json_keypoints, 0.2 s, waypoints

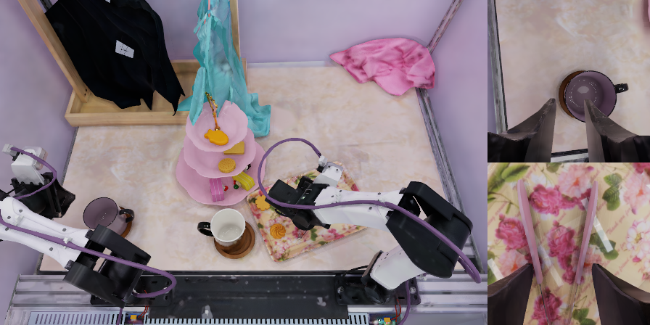R 213 -174 28, 60 -35 -72, -49 -87 1, 61. L 175 432 206, 79 -13 -60, -11 -99 8, 30. Camera -180 -23 954, 50 4 -86, 1 -100 -5
{"right": {"points": [140.2, -131.8, 113.5, 232.4, -138.3, 27.0, 192.9, -209.0, 28.1]}, "left": {"points": [80.0, 447.9, 277.3, 172.3, 407.4, 207.7, 177.6, 456.5, 203.8]}}

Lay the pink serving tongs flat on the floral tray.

{"right": {"points": [141.9, -132.5, 115.5, 235.0, -138.6, 29.5, 194.3, -210.3, 30.1]}, "left": {"points": [80.1, 447.8, 277.3, 172.4, 407.1, 207.7, 177.8, 456.4, 203.7]}}
